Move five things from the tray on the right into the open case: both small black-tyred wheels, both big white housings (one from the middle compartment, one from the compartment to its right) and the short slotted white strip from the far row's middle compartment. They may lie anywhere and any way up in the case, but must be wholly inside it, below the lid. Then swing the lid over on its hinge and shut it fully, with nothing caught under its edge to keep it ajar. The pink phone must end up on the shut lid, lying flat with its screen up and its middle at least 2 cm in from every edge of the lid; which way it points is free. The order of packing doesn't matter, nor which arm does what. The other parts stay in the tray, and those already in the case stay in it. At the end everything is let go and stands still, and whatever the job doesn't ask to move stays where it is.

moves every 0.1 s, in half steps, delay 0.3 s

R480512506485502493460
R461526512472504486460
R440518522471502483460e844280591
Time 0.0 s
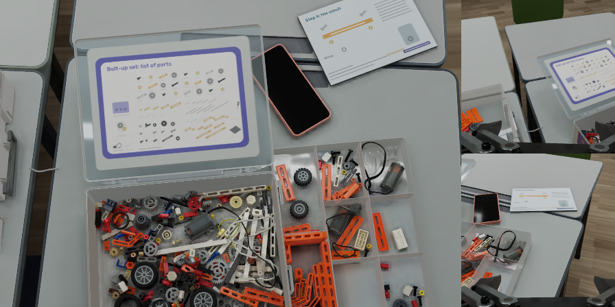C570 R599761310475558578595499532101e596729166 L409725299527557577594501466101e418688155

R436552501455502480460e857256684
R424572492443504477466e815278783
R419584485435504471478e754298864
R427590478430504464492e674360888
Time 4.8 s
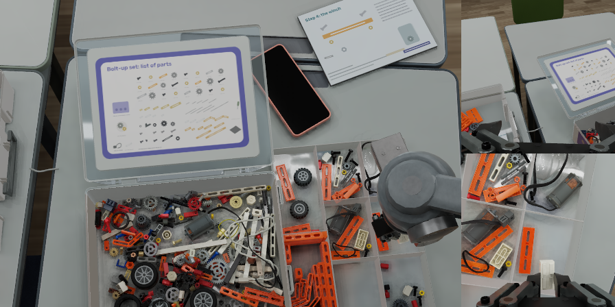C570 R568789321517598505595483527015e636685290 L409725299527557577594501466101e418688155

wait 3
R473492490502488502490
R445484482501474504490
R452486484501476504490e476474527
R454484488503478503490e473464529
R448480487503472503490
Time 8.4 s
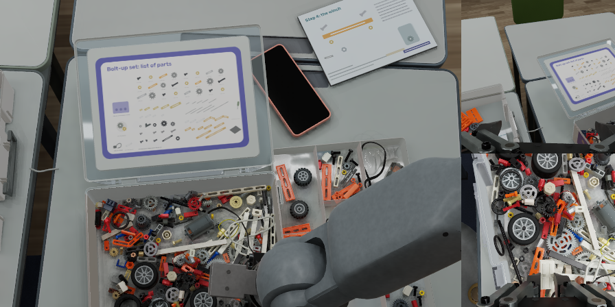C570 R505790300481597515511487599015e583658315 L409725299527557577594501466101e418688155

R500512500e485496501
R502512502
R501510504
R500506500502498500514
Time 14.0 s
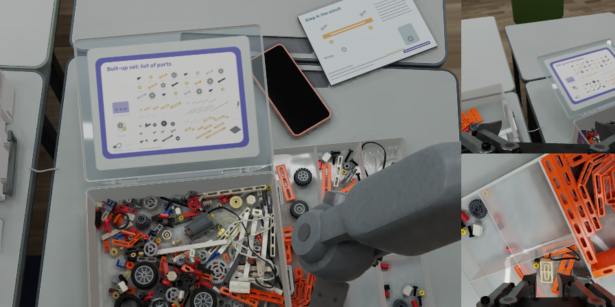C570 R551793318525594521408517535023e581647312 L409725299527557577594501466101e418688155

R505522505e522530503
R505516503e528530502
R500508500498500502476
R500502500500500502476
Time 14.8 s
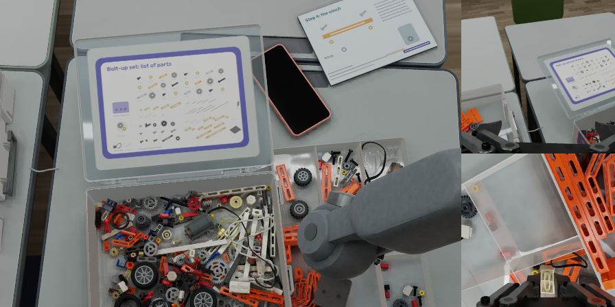C570 R553801320525595521408517535015e588658315 L409725299527557577594501466101e418688155

R492466492
R484444488
R481430486e527470488
R485454493e526486491
R493486496
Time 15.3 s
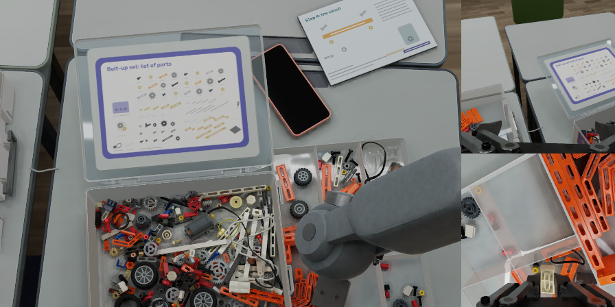C570 R552797318525595520408517536015e588656314 L409725299527557577594501466101e418688155

hold
hold
hold
R467480499500498502490
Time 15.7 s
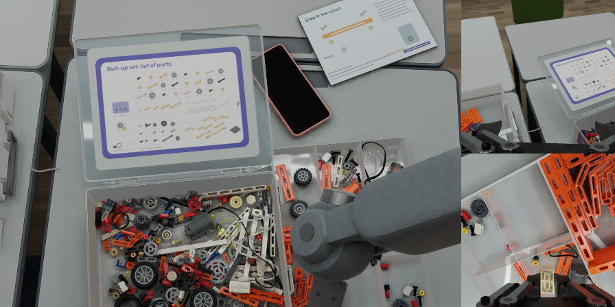C570 R550790317525595521408517535015e591652313 L409725299527557577594501466101e418688155

R435462498
R418458503501496506490
R426466502501498506490e489514506
R432470502499498504490e490524508
R449484497
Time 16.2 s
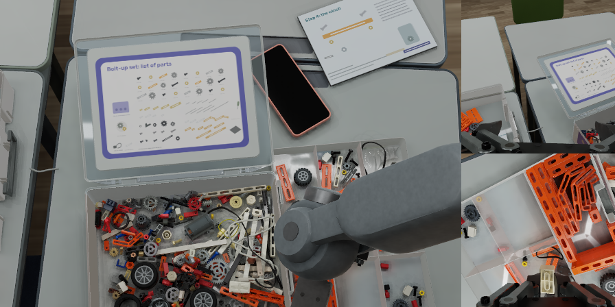C570 R542785316524595520407516535015e588651313 L409725299527557577594501466101e418688155

R447490499501498504490
R437494497499498504490
R423494498e465534511
R449498501499498504490e484534509
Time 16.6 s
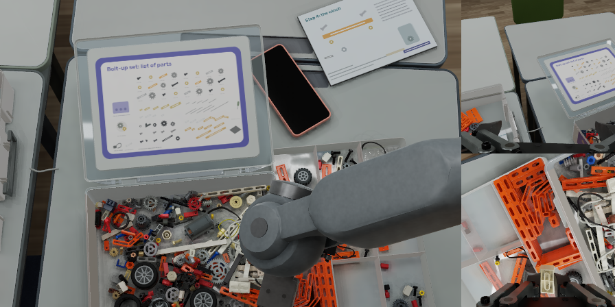C570 R530780317521596521407513533015e585654314 L409725299527557577594501466101e418688155

R447506497
R437510499501498504490
R427510496501498506490
R453508498e481534504
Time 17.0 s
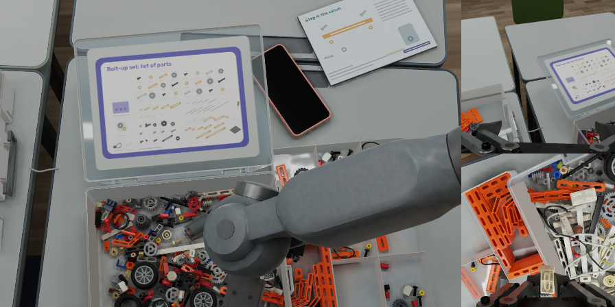C570 R519779316519596521406511532015e578658316 L409725299527557577594501466101e418688155

R475522501e495542505
R488536497498500502490
R493536496
R494530499500498502490
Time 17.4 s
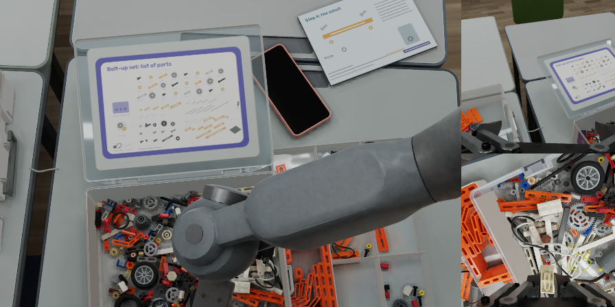C570 R508781316516596522405508531015e572663317 L409725299527557577594501466101e418688155

R494524499e506534501
R498516500e510530502
R499512496
R498510500
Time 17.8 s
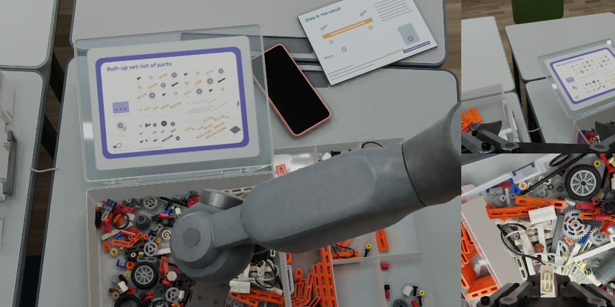C570 R506787316514597522405507530015e571669317 L409725299527557577594501466101e418688155

R498514500
R500514500
R500514500e508526500
R500514500e510528500
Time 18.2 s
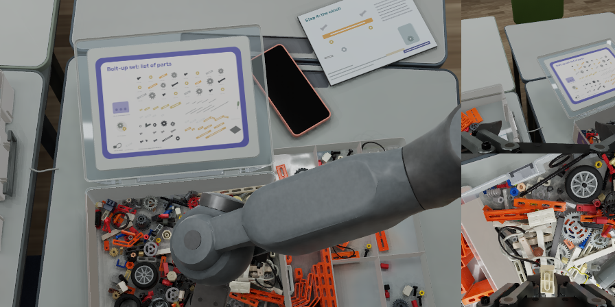C570 R506789316514597521405507531015e572673317 L409725299527557577594501466101e418688155

R499510496498500502514
R498504498498500502512
R498500500500500500510
hold
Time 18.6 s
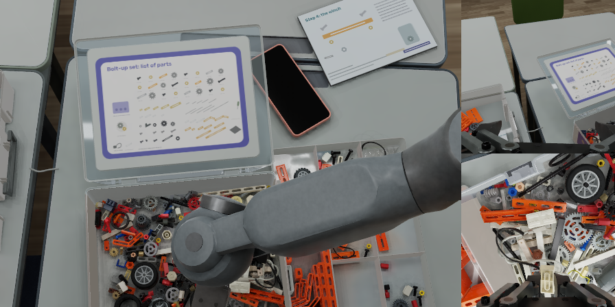C570 R506792316514597521405507530016e573677317 L409725299527557577594501466101e418688155

hold
hold
hold
hold
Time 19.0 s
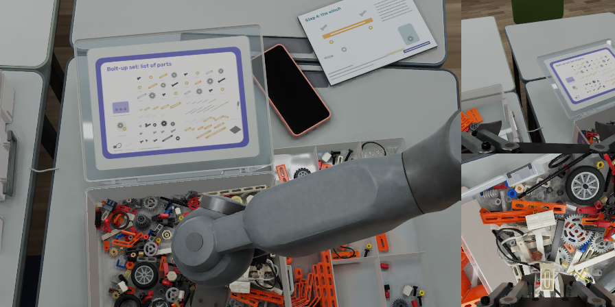C570 R506792316514597521405507530026e573677317 L409725299527557577594501466101e418688155

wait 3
R500464500498500502500
R500428500495498503500
R517432524494496507488
R539458539492496507488
R549474546493498505491
R545484547495498505500
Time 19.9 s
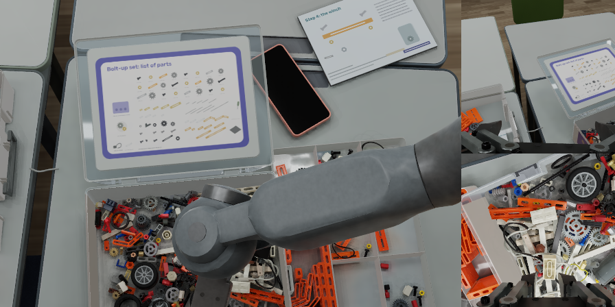C570 R507784316513597519405507529024e577673317 L409725299527557577594501466101e418688155

R549494547493498505500
R553498550493498505500
R534498534
R534502532497500503500e529484490
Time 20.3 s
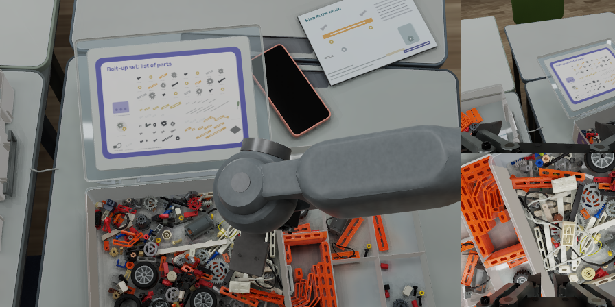C570 R516779325509599514404505526014e591668315 L409725299527557577594501466101e418688155

R542506540495498505500e536486487
R561508556493500503500
R536504534
R532512532497500503500
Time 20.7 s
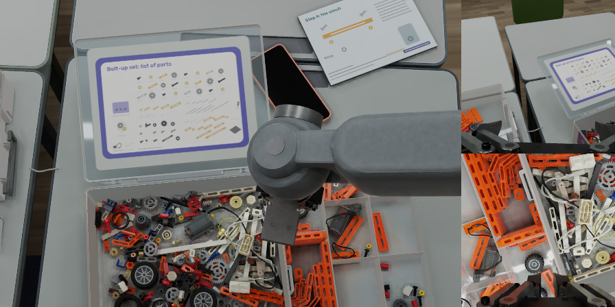C570 R524780332506599510403504524014e599667313 L409725299527557577594501466101e418688155

R539522537495498505500
R554528544493500503500
R534518530
R525516524497500503500
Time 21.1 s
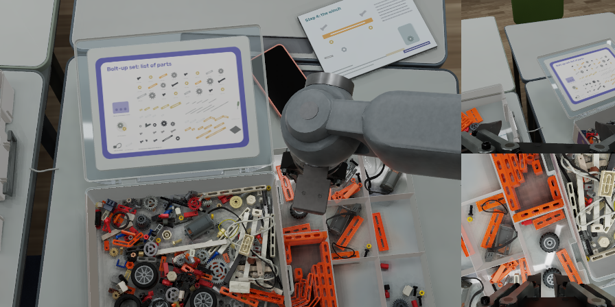C570 R532782340504600506403502522014e605667311 L409725299527557577594501466101e418688155

R522516521
R528516522498500502500
R521514517496500501500
R517512516
